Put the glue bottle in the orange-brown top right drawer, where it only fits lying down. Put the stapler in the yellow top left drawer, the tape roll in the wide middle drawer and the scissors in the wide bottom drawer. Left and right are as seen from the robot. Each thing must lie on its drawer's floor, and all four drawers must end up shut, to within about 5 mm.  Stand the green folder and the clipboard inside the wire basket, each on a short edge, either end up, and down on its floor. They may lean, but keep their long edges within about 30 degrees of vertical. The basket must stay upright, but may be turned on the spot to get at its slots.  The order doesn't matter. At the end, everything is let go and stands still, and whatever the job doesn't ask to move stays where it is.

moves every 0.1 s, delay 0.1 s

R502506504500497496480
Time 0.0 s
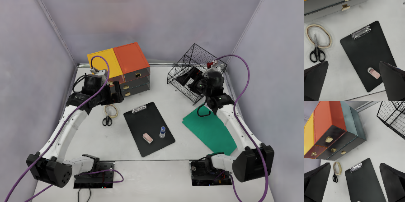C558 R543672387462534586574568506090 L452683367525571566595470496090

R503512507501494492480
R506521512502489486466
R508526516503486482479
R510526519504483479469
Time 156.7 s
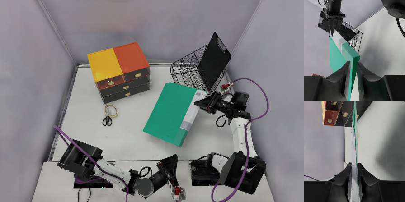C558 R558685362431531565542591501010 L529690294584497554530585457010

R517464536518514484491
R518457538520514483491
R519454540521515483491
R519455540520515483491
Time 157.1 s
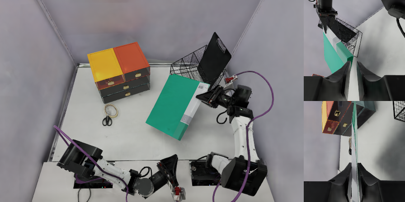C558 R559676368439531573551586507010 L529690294584497554530585457010

R519454542521515483491
R521453544521515482491
R521456544520515483491
R523454546521516482491
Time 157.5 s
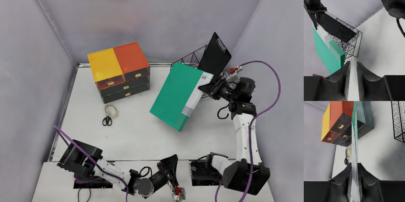C558 R561665374446527580561578515010 L529690294584497554530585457010

R523454546521516482491
R523453545521516482491
R524450546522516482491
R524449546522516481491
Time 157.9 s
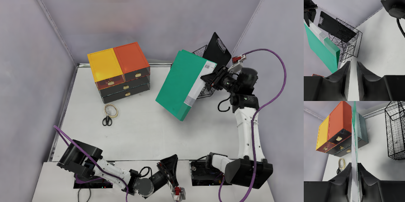C558 R563654381454523586571568520010 L529690294584497554530585457010

R524452544521515482491
R524450545522515482491
R524449545523516481491
R523453541522515483491
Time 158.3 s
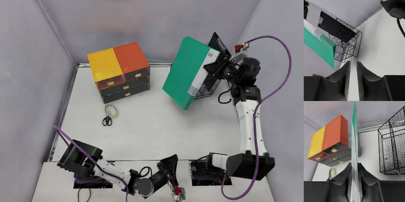C558 R565644389460518590580555524010 L529690294584497554530585457010

R524450542524515481491
R525446542526516480491
R524450538524515483491
R523447538527514482491
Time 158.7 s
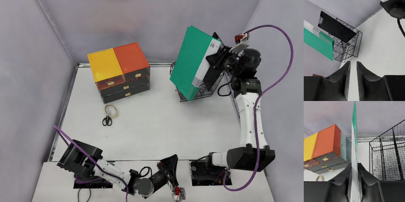C558 R567637396466513593588541526010 L529690294584497554530585457010

R524444538529514481491
R524442538532514479491
R524441537533514479491
R522448530531513482491
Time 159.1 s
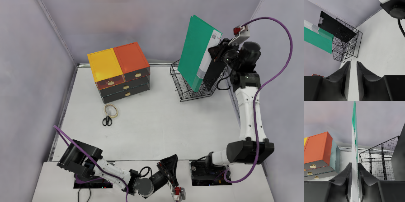C558 R569631403469506595593524528010 L529690294584497554531585457010

R521452524528513485491
R519462519525512489491
R517473516522511492491
R516486515519511495491
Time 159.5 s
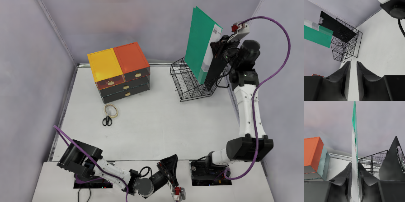C558 R571627407471498596595509529010 L529690294584497554531585457010

R515495513516511497491
R515488509516511498491
R514477505518511498491
R514471503519510498491
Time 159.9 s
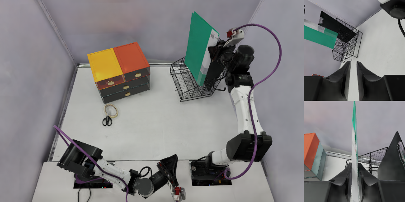C558 R571636410471500596595508529010 L529690294584497554531585457010

R514473503518510498491
R514474504517510498491
R514474504516510498491
R514476504515510498491
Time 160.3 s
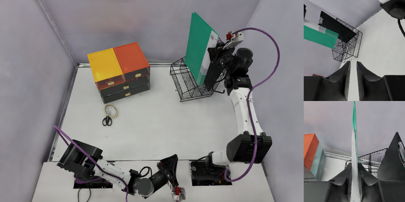C558 R571637409471497596595507529010 L529690294584497554531585457010

R514477504515510498491
R514475504516510498491
R514471503517510498491
R514466503517510498491
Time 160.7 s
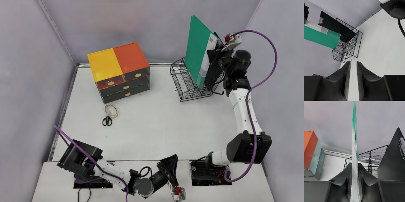C558 R571641410471499596595507529010 L529690294584497554531585457010

R514466503517510498491
R514466504517510498491
R514466504517510498491
R514466504516510498491
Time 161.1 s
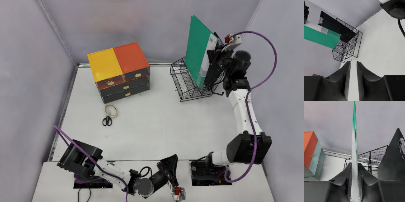C558 R571641410471498596596507529010 L529690294584497554531585457010

R514467503516510499491
R512469503514509499491
R510472502513507500491
R507477502510505500491
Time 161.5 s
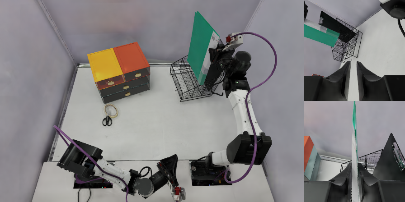C558 R573637410476492597597504524010 L529690294584497554531585457010

R505482501508503500491
R502488501505502500491
R500493500503500500491
R499497500
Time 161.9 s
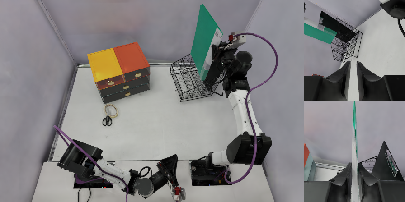C558 R575633410480486597598502520010 L529690294584497554531585457010

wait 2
R499502500
hold
R499502500
hold
R501510495500499502491
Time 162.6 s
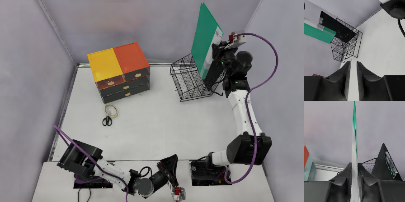C558 R575632410480484597598501520010 L529690294584497554531585457010

R503518490500499503491
R501521500496500502491
R498516512492500501491
R499505521494500501491
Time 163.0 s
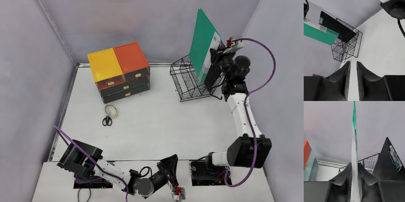C558 R574637409478486597597502522010 L529690294584497554531585457010

R499505526494501501491
R499510525495501501491
R498513523495501501491
R501514515497501501491
